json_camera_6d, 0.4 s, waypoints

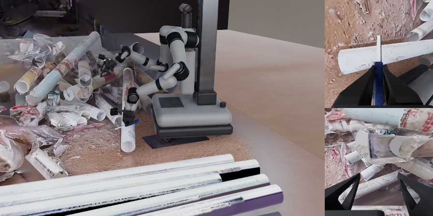R -439 -254 2305, -75 61 26, -13 -53 84, 89. L -212 93 1910, -22 67 71, -2 -73 68, 19. Base. Camera 901, 0 -94 -34
{"right": {"position": [-0.439, -0.254, 2.305], "rotation": [-0.647, -0.594, -0.478, -0.133, -0.529, 0.838], "gripper": 0.089}, "left": {"position": [-0.212, 0.093, 1.910], "rotation": [-0.975, -0.140, -0.173, -0.015, -0.732, 0.681], "gripper": 0.019}, "base": [0.000, 0.000, 0.000]}

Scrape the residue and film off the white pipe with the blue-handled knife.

{"right": {"position": [-0.439, -0.254, 2.305], "rotation": [-0.647, -0.594, -0.478, -0.133, -0.529, 0.838], "gripper": 0.089}, "left": {"position": [-0.192, 0.076, 1.956], "rotation": [-0.925, -0.241, -0.293, -0.021, -0.738, 0.675], "gripper": 0.000}, "base": [0.000, 0.000, 0.000]}
